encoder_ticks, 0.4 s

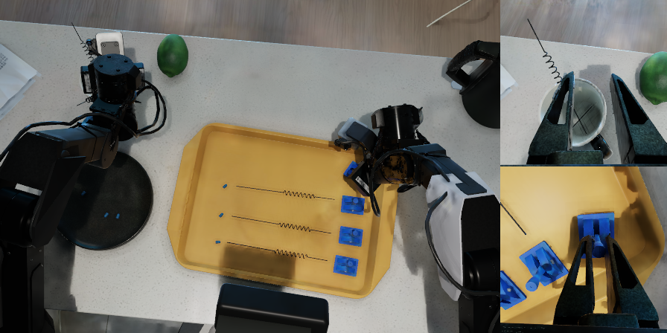R joints 20 136 -102 24 6 -37, 461 -139 51, 18 26 -95, 83 -55 1, 10. L joints -7 119 -69 -36 29 -2, 557 348 182, 80 36 -48, 31 -93 -18, 27. Camera 144 24 1118, 26 4 -96, 17 -99 0
2274,3592,889,2322,2112,1622,10,1966,3399,1267,1634,2373,2029,27

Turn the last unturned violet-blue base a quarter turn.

2248,3671,692,2511,2181,1333,0,1992,3521,1213,1376,2534,2013,28
